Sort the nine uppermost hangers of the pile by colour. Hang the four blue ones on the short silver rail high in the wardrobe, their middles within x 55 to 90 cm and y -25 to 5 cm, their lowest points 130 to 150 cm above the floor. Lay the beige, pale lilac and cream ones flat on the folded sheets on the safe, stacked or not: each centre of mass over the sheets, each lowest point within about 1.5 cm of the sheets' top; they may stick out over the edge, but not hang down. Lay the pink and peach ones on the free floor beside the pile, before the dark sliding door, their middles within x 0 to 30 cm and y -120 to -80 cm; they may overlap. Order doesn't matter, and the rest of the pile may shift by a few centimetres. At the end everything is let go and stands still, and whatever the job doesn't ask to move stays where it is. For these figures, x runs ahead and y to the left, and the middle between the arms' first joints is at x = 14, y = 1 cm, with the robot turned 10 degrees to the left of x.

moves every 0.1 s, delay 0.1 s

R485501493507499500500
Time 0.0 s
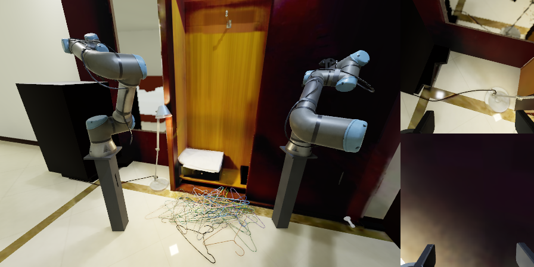C520 R681518532483548586599508515088 L326517578498587549600500504088

R470502485515499501500
R449503478524498500500
R438503476527498499500
R427505478527498496500
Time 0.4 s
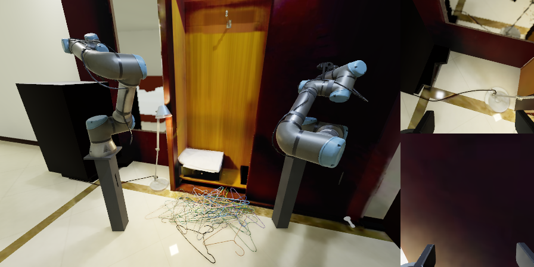C520 R668519527481530594598505518088 L326517578498587549600500504088

R423507480526497495500
R421511488520497493500
R420515492516496492500
R421519501508497490500
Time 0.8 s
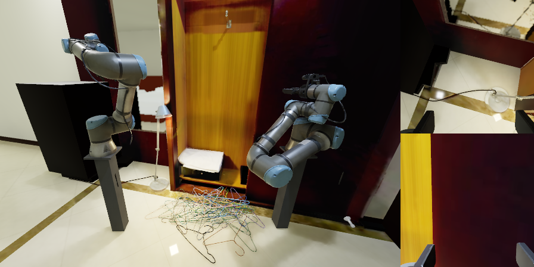C520 R640522520479502598597493521088 L326517578498587549600500504088

R423524504504497490500
R425528509498497488500
R426532511494497487500
R428536514491498486500
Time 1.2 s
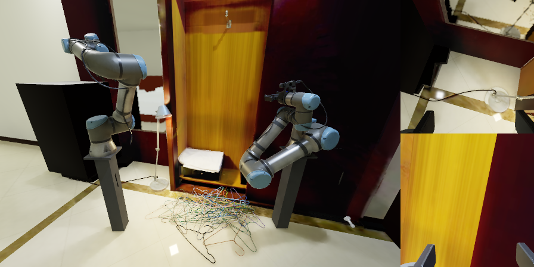C520 R612531522475501597594478525088 L326517578498587549600500504088

R428538514489499486500
R431541514486501485500
R431543513485501485500
R433545512483503484500
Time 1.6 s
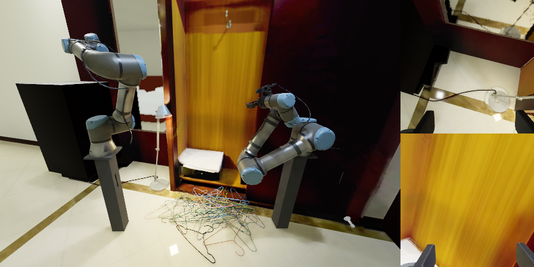C520 R586545527476520595589465530088 L326517578498587549600500504088

R434546512482503484500
R437549511481505483500
R439551510481506484500
R441554508481508484500
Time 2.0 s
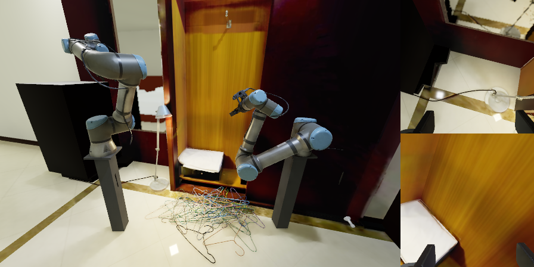C520 R562563531487545588582454535088 L326517578498587549600500504088

R442555508481508484500
R446557508482508484500
R448559508482508484500
R450561507483509485500
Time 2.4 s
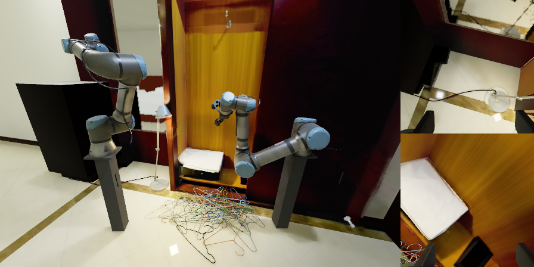C520 R541584533507565575575446539088 L326517578498587549600500504088

R451564507484509485500
R454564507485508486500
R455565507485508487500
R458567507485508488500
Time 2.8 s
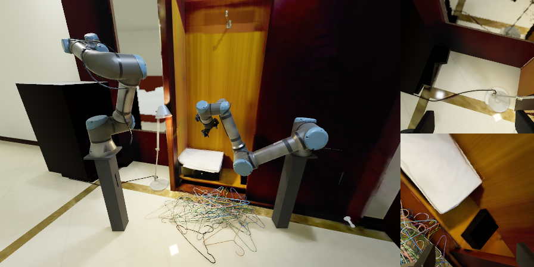C520 R523608536528576559568441543088 L326517578498587549600500504088

R459568507485508488500
R462569507485507488500
R463569506485507489500
R465570506485507491500
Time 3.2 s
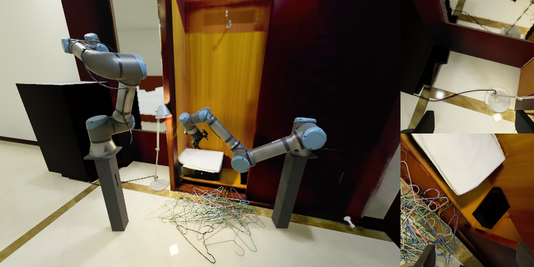C520 R509634538546579540563439548088 L326517578498587549600500504088

R465572507485507492500
R468573507485507493500
R471575506486506494500
R476574505486506497500
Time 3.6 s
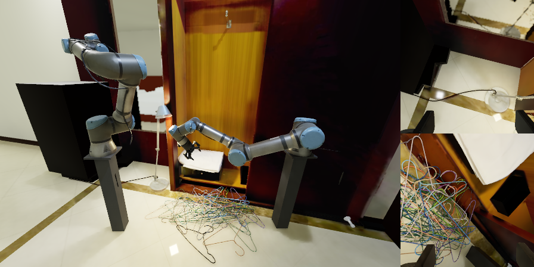C520 R496661540557580521561442554088 L326517578498587549600500504088

R480573505486505499500
R485570505486505502500
R488568504487505504500
R501547499490504503500
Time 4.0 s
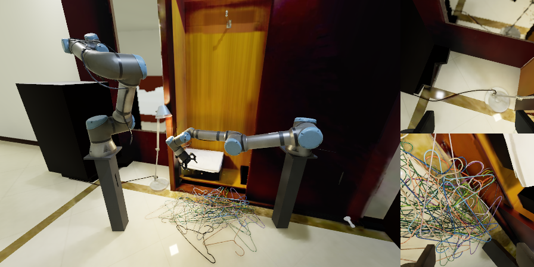C520 R490689542559581502564452559088 L326517578498587549600500504088

R513529495492502500500
R513519495494501499500
R510526497494502502500
R502527499495502507500
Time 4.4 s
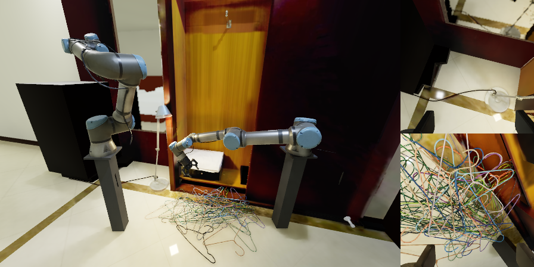C520 R493702540558581492567459562088 L326517578498587549600500504088

R503528500495502508500
R504525499496502507500
R504519500497502506500
R502510500498501503500
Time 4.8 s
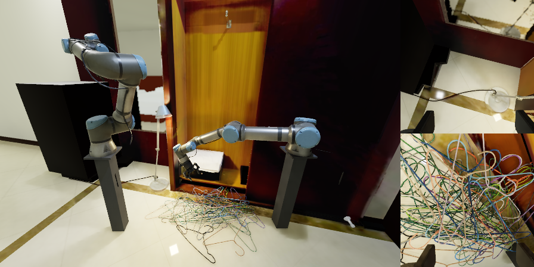C520 R495712540550585486572468562088 L326517578498587549600500504088

R500503500
R499498501
R501501499
hold
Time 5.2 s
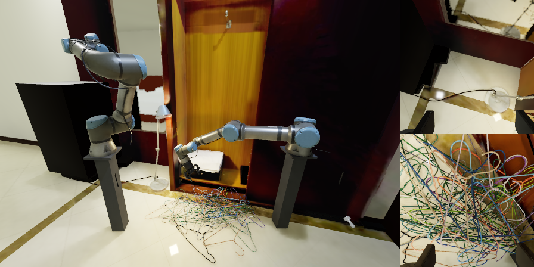C520 R495714540548586485573470562088 L326517578498587549600500504088

hold
R502501499
hold
hold
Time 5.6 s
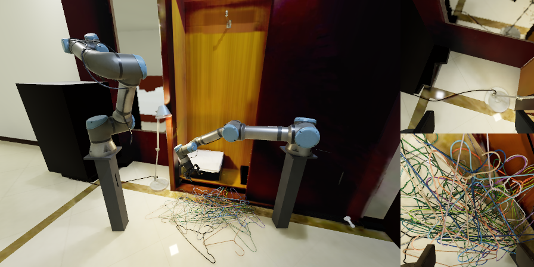C520 R495714540549586485573470562088 L326517578498587549600500504088

R498499501
R499499501
hold
hold
